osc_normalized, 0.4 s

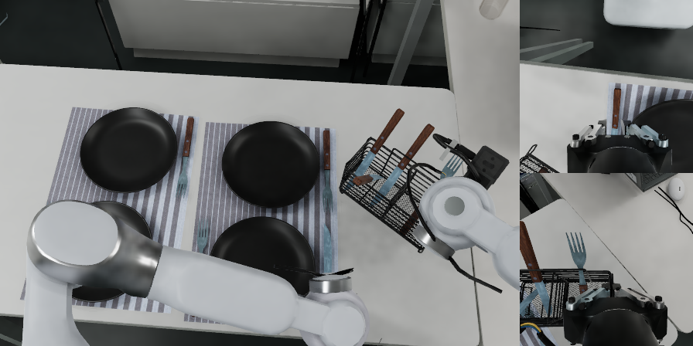R 550 -276 174, 35 -26 -90, -59 -81 0, 3. L 398 -79 70, 37 -8 -92, -11 99 -13, 25. Camera 147 31 1102, 43 4 -90, 9 -100 0

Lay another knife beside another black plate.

[0.000, 0.000, 0.000, 0.000, 0.000, 0.000, 1.00, 0.074, 0.022, 0.084, -0.381, 0.130, 0.196, 0.32]
